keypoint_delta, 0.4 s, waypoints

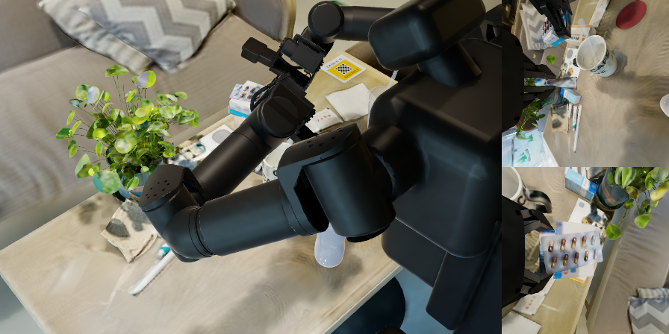R 48 1037 1201, -30 94 15, 45 0 89, 77. L -13 959 1001, -42 86 30, -48 7 -88, 16. Camera 1164, 0 71 70, 100 0 0

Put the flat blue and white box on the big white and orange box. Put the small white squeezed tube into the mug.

R510531520503501521506500494 L547503520493487526483491499
